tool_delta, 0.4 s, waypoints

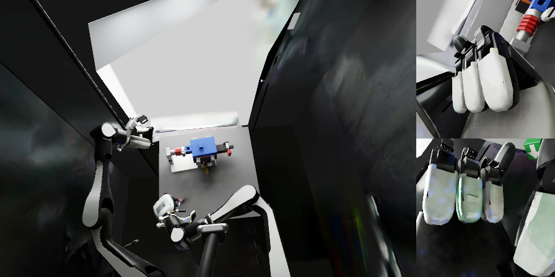R -191 1133 168, -36 91 -23, 53 -1 -85, 30, tips 47 96 70, 52 44 76, 23 78 2, 36 76 -13, 48 75 -28. L -294 941 522, -11 54 83, 58 71 -39, 52, tips 29 -115 67, 35 -41 73, 9 -85 -1, 27 -83 -16, 40 -82 -29. Camera 1189, -2 90 43, 100 2 0

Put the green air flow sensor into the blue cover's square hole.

R498501521500500500506t500500500i500500500l500500500 L500500500500500500506t500501500i500499500
